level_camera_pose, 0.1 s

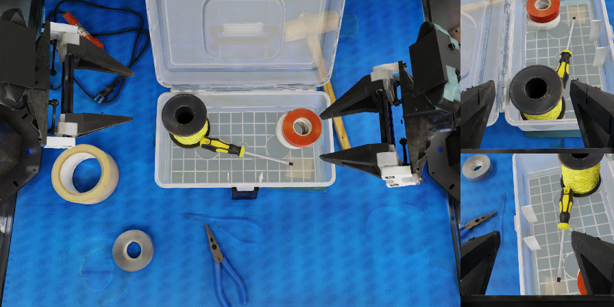R 140 452 120, -84 54 -3, 9 19 98, 56. L -149 451 176, 85 52 8, 1 13 -99, 55. Camera 678, 0 98 20, 100 0 0
R535613280416554497509519598056 L463613294585552508501513401055

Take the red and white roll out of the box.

R532616280424565500519523595051 L464616296577563505498510401054
